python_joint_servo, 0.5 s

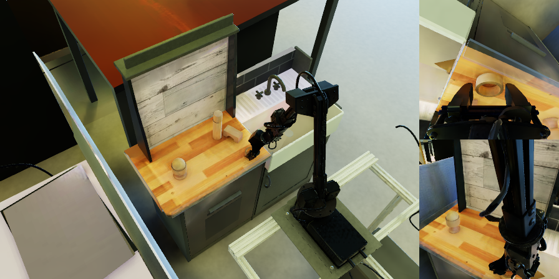R joints -12 23 46 85 18 -126, 281 -15 23, 34 22 -91, -53 85 0, 49. Camera -216 458 990, 50 -32 -80, -53 -85 0
arm.servo_j([-0.214, 0.402, 0.802, 1.491, 0.306, -2.200])
arm.gripper.move(0.049)

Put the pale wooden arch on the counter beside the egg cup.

arm.servo_j([-0.151, 0.314, 0.676, 0.633, 0.384, -1.219])
arm.gripper.move(0.050)
